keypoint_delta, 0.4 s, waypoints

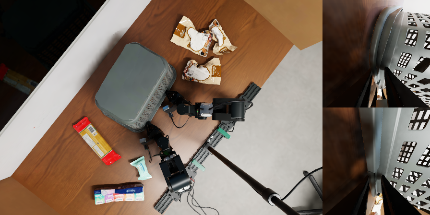R 43 1251 127, -67 45 58, -40 -89 23, 23. L -66 1251 -50, -54 42 72, -34 -90 27, 24. Camera 1275, 0 100 4, 100 0 0

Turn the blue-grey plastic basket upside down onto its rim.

R502501500502506496498499498 L501499503498488505514514501
